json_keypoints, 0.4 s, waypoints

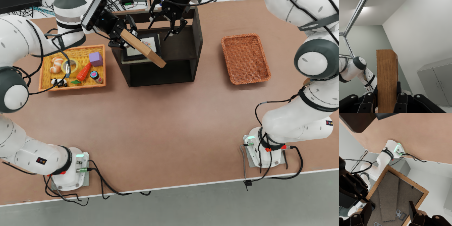R 360 -14 506, -63 64 -43, -43 -75 -50, 66. L 317 69 524, -76 -63 16, -64 66 -40, 29. Camera -145 -13 1113, 30 -2 -95, -11 -99 -1
{"right": {"points": [436.2, -90.8, 558.4, 378.7, 18.8, 527.9, 342.2, -45.9, 485.0]}, "left": {"points": [408.0, 145.2, 504.8, 301.5, 85.4, 513.9, 332.9, 52.8, 533.8]}}

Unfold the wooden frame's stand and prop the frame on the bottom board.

{"right": {"points": [428.1, -85.0, 557.9, 371.2, 24.9, 528.4, 334.7, -38.5, 485.1]}, "left": {"points": [409.7, 142.5, 505.4, 312.4, 73.4, 520.8, 325.1, 60.2, 529.0]}}
